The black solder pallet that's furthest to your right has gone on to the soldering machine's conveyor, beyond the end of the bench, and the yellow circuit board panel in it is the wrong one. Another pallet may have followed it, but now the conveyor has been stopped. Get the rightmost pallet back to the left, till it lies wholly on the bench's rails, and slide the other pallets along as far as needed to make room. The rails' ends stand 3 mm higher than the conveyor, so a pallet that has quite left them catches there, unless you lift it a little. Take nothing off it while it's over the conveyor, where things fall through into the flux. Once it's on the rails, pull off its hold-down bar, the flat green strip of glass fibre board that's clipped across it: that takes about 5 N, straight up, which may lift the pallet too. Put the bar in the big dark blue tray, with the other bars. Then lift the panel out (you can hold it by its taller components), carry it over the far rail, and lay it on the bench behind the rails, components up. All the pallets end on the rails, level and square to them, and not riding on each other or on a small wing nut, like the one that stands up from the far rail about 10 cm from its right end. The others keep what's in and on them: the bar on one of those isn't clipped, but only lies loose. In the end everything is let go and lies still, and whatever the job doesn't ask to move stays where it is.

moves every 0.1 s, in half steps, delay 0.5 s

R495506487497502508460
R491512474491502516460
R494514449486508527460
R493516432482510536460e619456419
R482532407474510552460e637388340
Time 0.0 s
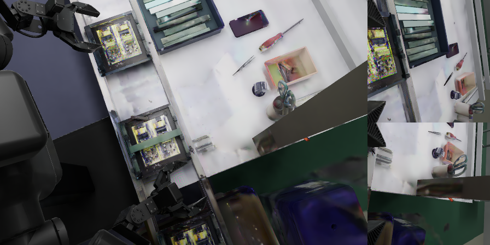C578 R521723255570559541551500414108e423708181 L444723373580559511511505401108e328686314

R470546377463514564469e644340320
R460558361456516574482e640314339
R461560356453516575493e626310381
R469548379460512562500e600338433
R475538405469508549500
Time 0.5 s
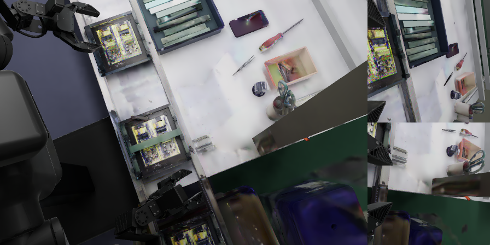C578 R517726249558573536549504413049e436704178 L444723373580559511511505401108e328686314

R484528435479506534500
R493518454485504521500e547410496
R497508476493502510500e529436496
R504502481493500500500
R499504494
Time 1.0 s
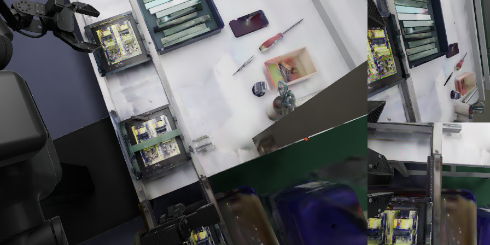C578 R507738223509599506539502408030e461671154 L444723373580559511511505401108e328686314

hold
hold
hold
R510510507
R521520512
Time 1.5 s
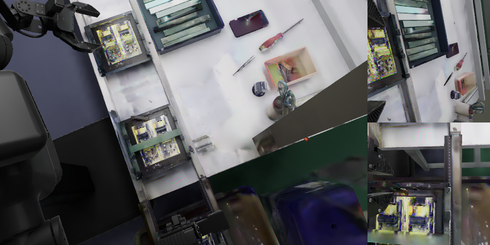C578 R506740217500600500537500407030e468659153 L444723373580559511511505401108e328686314

R529532510
R527542517
R513544514e510534517
R505540506e509512508
R502530497
R501524498
R499514502501502503470
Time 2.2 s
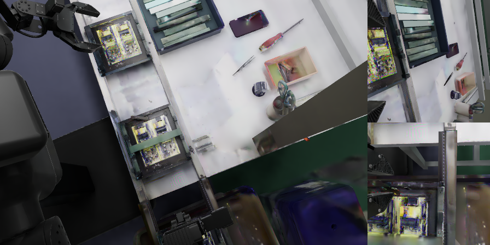C578 R510748220501600499537499407030e471663156 L444723373580559511511505401108e328686314

R497506501501502503470
R497504501502500501479e506490499
R498504499500500500488e506486499
R499500497497500501488
R501494498499500502488
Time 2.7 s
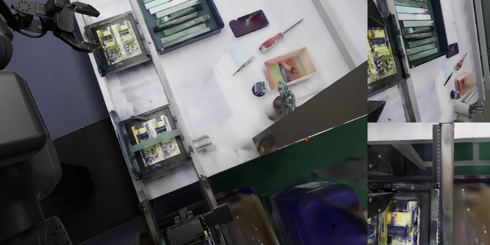C578 R512753220501600499537499407021e471667157 L444723373580559511511505401108e328686314

R500496500
hold
hold
hold
R495498521 L504502501499498502460
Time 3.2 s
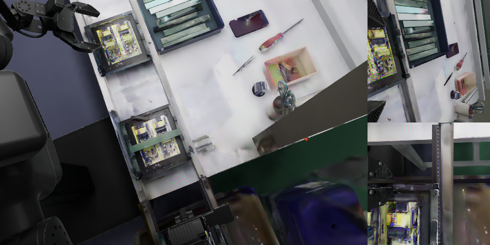C578 R511753220500600499537499407013e472666158 L444723373580559511511505401108e328686314

R488498543 L507504500499498504460
R473500574 L516502499498498506460e502506550
R463500596 L519504496496496509460e506514565
R459498605e525544544 L522508500498496513472
R458496607e530538548 L528506502498494513482
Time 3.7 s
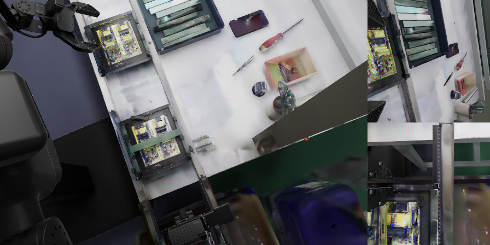C578 R511752221500600499536499407013e473669160 L444724374579560512512504401095e329687318

R460498601 L536504501496494512493
R460502601 L539500500496494512500e599572583
R458500603e547506555 L540500501496494512500e571524615
R500500500500500500490 L500500500500500500500
R500500500500500500487 L500500500500500500500
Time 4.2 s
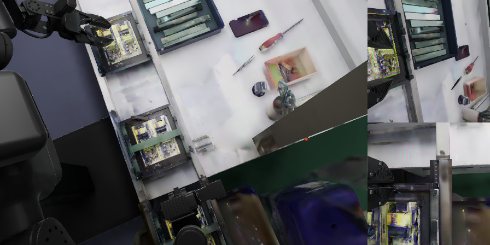C578 R504753240500600499535499406012e476677166 L447727373571569513516502401046e333692329

R492500522503500502488 L497508493
R499500504502500501488 L513494499
R507498483500500500488
R506498485
R505500489e508476491 Le511512491
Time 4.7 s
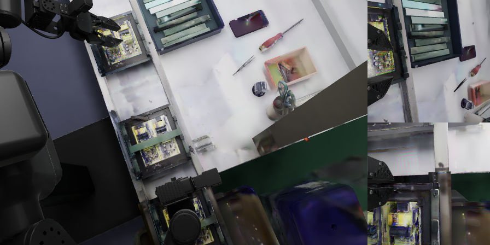C578 R504754242502600493533493406013e478680170 L451729372566574513519501402044e344700342

R504502491e512476494 Le511512491
R505500493 L503498495
hold
hold
hold
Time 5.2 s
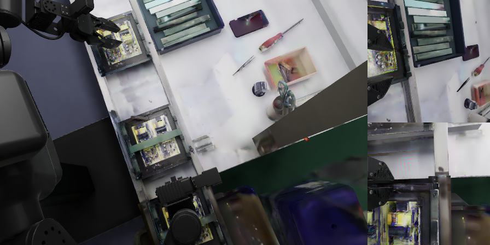C578 R504754242501600495533495406013e478681170 L452729372566574514519501402044e345701342

hold
hold
hold
hold
R498494499503498499490
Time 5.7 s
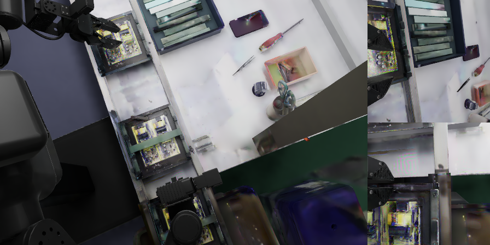C578 R504754242501600495533495406013e479679169 L453729372567573513519501402044e346702341

R498490499506496499490
R497488501509496501490
R496488502508494503490e510460485
R496490502506496502490e511468491
R498492503
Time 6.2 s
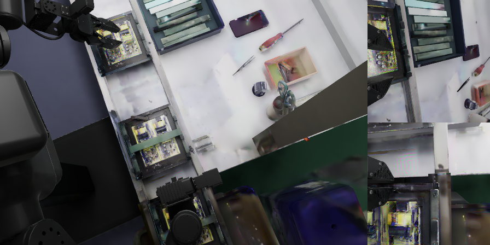C578 R504754242501600495533495406013e479677169 L453729371566574513519501402044e346702341

R495496507
R495498507
R495498507
R497498505
R498498503
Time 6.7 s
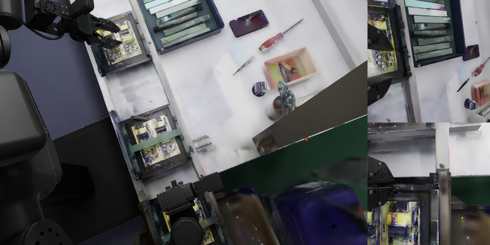C578 R504752241501600499535499406012e480672166 L453729371566574513519501402044e346702341

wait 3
R495500511 L502500501
R491500520 L504502501499498502500
R485500529 L506502502499498504500e504486547
R486500531 L506502509500496507500e506482555
R485502536e521502522 L511504512500496507500
R483504542e525500527 L514506507498496506500
R480502550 L517506504497496508500e506468562
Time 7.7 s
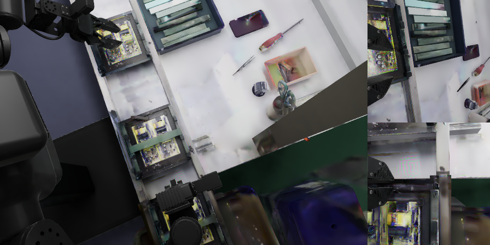C578 R503752243501600500536500407012e480673167 L453729370566574513519500402044e347702343

R476504559 L517506504496496509500e493444580
R475502561 L512514504495496514500
R476502559e527512545 L513516502495496514500
R480502554e531500543 L518512503496496512500e516446569
R480500550 L518510503498494511500e519446564
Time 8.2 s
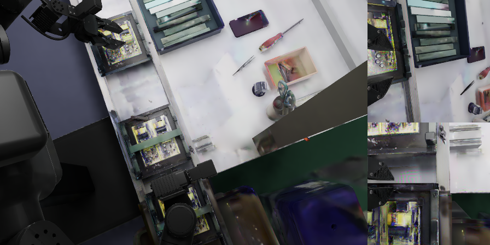C578 R500752252501600500535499406013e484676173 L457729372562577514522500403044e351699355

R476500559 L513512502498494513500
R472502568 L514512500496496512500
R472502573e539494571 L519510504498496511500
R473502571e537490574 L519510504496494512500
R474502569 L518508505499494512500
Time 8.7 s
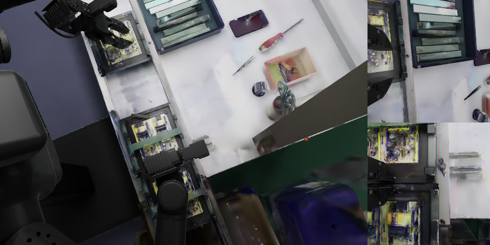C578 R494753266501600500536500407012e489681184 L461731372553584514527499404044e354686373

R471502570 L517506507499494512500
R471502570e520494580 L515506503499496509500
R473502571498498499490e519490581 L514504507500496507500
R480502564 L512504504498496506500
R482502558 L511502505498496506500
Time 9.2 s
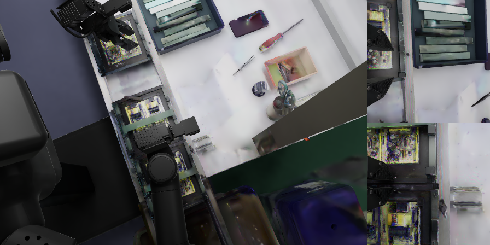C578 R487752283501600500536500407013e496682200 L465734372543589514531500405044e362677384

R484504547 L508502506e518482512
R486504541e512474552 L508500506501498503500e514480512
R494502523e514472532 L503500507
R506500509
R506502502
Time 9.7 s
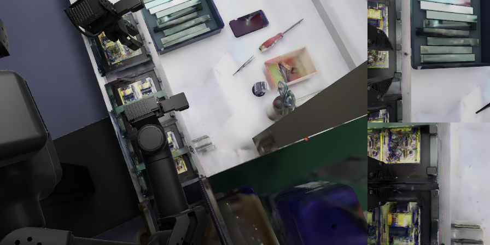C578 R480753300501600500537499407012e499681217 L467736372536592513534500406044e369673389

R506502502
R504502501
R504502501
R504502501
R504502501
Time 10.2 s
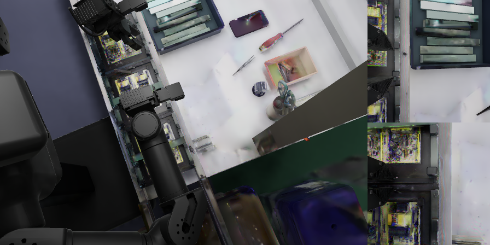C578 R478753305500600500537500407012e500679224 L468736372535593513535500406044e372671390

hold
hold
hold
R499502497
R497502498
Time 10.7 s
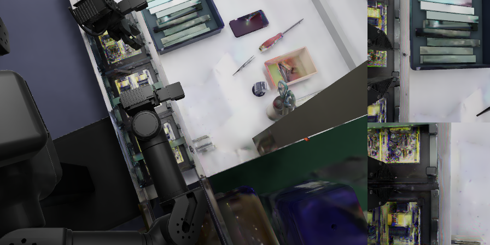C578 R478753305501600499537499407012e500679224 L468736373535593513535500406044e372671390

R498502499500500500515e513472506
R497502498499500502515e518462510
R499478497500498500512 Le500484507
R495456497500498500505 Le500482507
R500444483507484497500
R506442470512470496500e527428453
R514462451517454493500e527420426 L504502476
R525482439521442488500 L507502454497500501500
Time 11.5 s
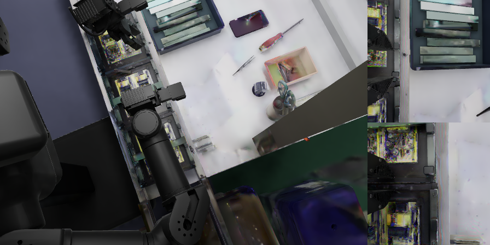C578 R479752305501600499536499407025e503673224 L468736373535593513536500407044e372671390

R520498426520440489500 L513502411492500502500
R518498428521442490500 L520502387492500502500e549554485
R516498431521442490500 L524504363490504500500e564562478
R517498429521442490500 L523504361492504502500
R514496430521442490500 L521504357492502502500
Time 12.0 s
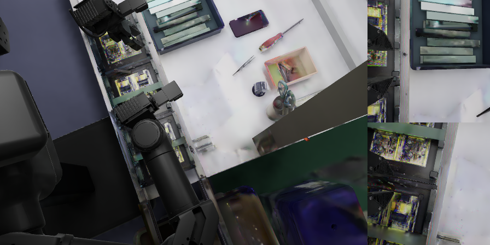C578 R482742298504599514564508423026e506661212 L469736369534593513536500407044e375673389

R516494431522442489500 L520502358492502502500e615472514
R514494437521448490500e431492392 L518502364493504503500
R505496455511470495500e450500432 L511502420
R498500460511472498500 L511504420499504502500e593472492
R495498472511472498500 L510504451e568470496
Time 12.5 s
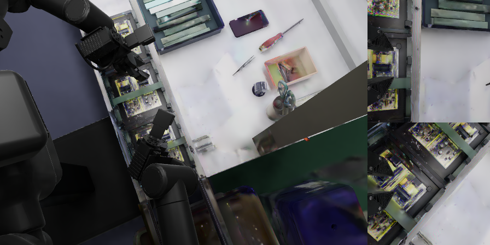C578 R487741283500593537595512471026e500654186 L474737337533594507537494407044e390684385

R500502451512466496500 L512502423497504501500
R499500448519452494500 L517506395494500501500
R500506444513460495500 L517506370493502503500e630482432
R499510456507476500500 L517506383496500502500e617478423
R499506480504490501500 L517506415497500501500
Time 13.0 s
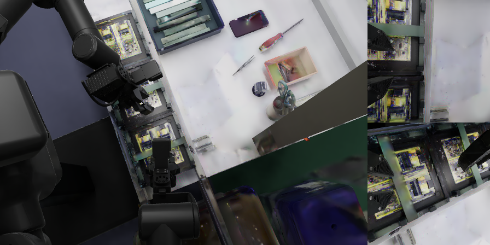C578 R492740272492587548600506506026e487651166 L478737312531595502534491407044e416680383

R499506487 L510508439
R495504497 L507506476e525490478
R494502498 L501504496e512486496
R494502498 L503502507
R494502498 L499504504
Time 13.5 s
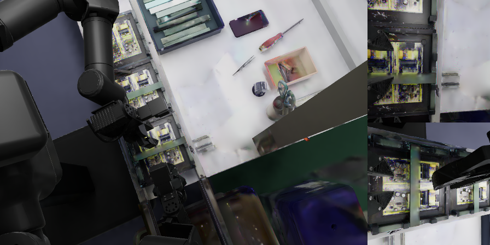C578 R493739264480582554593499536026e476649156 L482738284530595497534486407044e438677371

R496502499 L499504504
L501502506
L501502506
hold
hold
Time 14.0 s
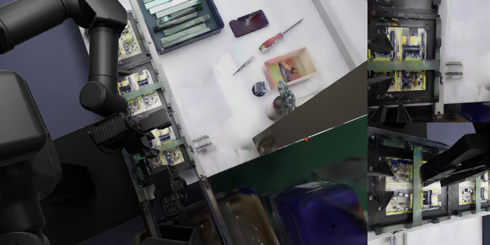C578 R493740263480582554593499536026e475649156 L483738281530595497534486407044e444677366

hold
hold
R498520506 L512514494
R496540509499498502500 L524530490
R498552503 L521542490e519486486
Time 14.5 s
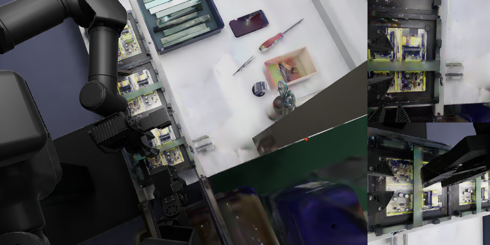C578 R492740263480582554594499535026e476649156 L483739281530595497535486407044e444676365

R502554501 L512548494e518484488
R503546499 L507544500
R501534498 L502542501
R504518498 L498524499499500502464
R504508498 L496510499499500502464e511480498
R505504496 L498502499500500500473e517472497
R505504496 L500500500503502499485
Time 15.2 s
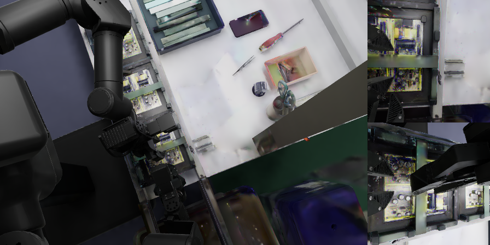C578 R491750265479582554593500536026e479652159 L487748280530595497535486407044e446675363

R505504496 L500494500502502501485
R505504496 L500486500500500500485
R505504496 L500480500
R503504495 L501474498e517464500
R503504495 L501462498e520452499
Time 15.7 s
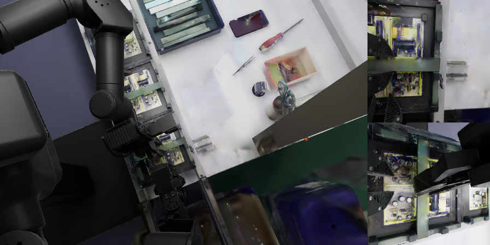C578 R491752265479582554593500537026e480653160 L487751279530595497535486408024e448673363

R503504495 L504452501
R503490495 L503454499
R502478497 L504458498
R503462499 L503476499e514460497
R498448511 L503490499e515460496
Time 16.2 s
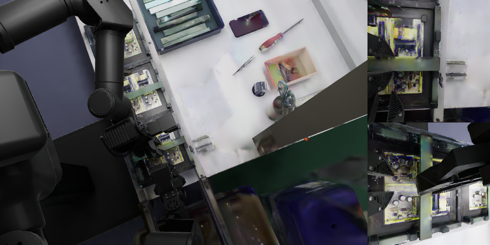C578 R491752265479582554593500537027e480653160 L486746280529596497536486408024e449669363

R499464509 L503498502
R497480508
R495490507
R495490507
R495492507
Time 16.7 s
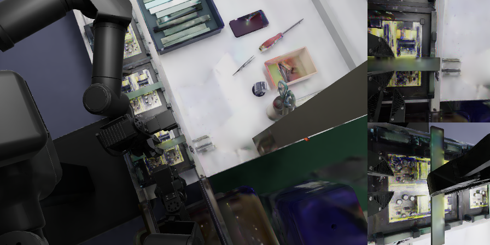C578 R492748263479583552594501535027e479652159 L487739279529595496536485408024e452662363

R495492507
R497494505
R498494503
hold
hold
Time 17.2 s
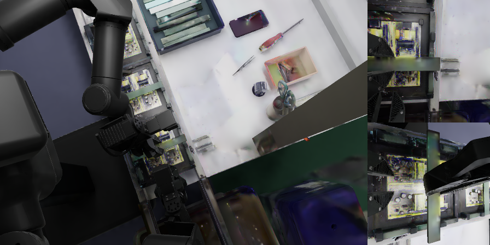C578 R492746264480582553593500536027e478651158 L487739279530595497535486407024e453660363

hold
hold
L502500521
L504500539
L509502579503500502490
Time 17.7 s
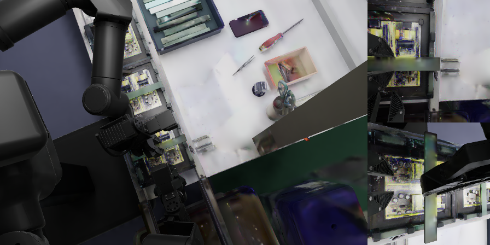C578 R492745264479582553593500536027e478651158 L487739279530595497535486407024e451659365

L512502603e448460571
L519502625504498501490e434458578
L518502632506498502490
L519502635506498502490
L521500636504498501490
L519502637504496501490e420490549
L519502637506496502490e424498540
